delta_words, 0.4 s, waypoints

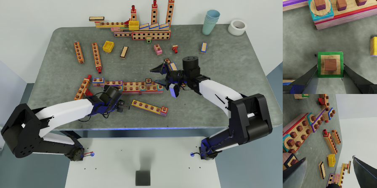R 51 656 455, -90 35 27, -30 -93 21, 66. L -141 788 371, 12 87 48, 97 1 -25, 31. Camera 823, -1 88 48, 100 1 0

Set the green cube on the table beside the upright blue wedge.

R right 0 tipaway 0 open 1 L down 10 tipaway 0 close 31
